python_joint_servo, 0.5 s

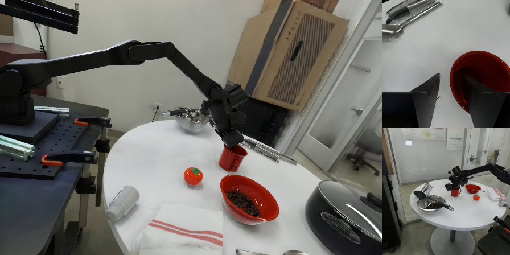R joints 6 154 128 -25 3 4, 654 62 76, 64 2 -77, 3 -100 0, 31. Camera 273 -514 359, 31 87 -37, 93 -21 29
arm.servo_j([0.108, 2.681, 2.241, -0.436, 0.051, 0.064])
arm.gripper.move(0.031)

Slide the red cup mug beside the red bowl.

arm.servo_j([0.107, 2.681, 2.239, -0.434, 0.050, 0.063])
arm.gripper.move(0.000)
